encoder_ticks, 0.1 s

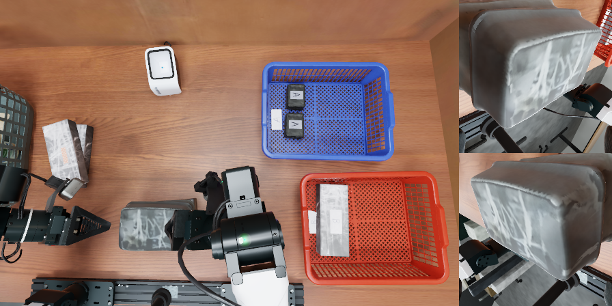R joints 9 84 71 -81 -46 12, 210 -90 207, -14 71 -69, -14 -71 -69, 86. L joints -5 85 69 -81 45 -12, 210 107 203, -16 -70 -69, 18 -71 68, 85. Camera 305 -196 699, 13 4 -99, 1 -100 -4
2150,3002,2850,1122,1520,2185,86,1996,3012,2831,1131,2564,1914,85

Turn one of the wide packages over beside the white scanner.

2146,3133,2870,1075,1497,2181,86,1992,3141,2860,1089,2580,1921,86
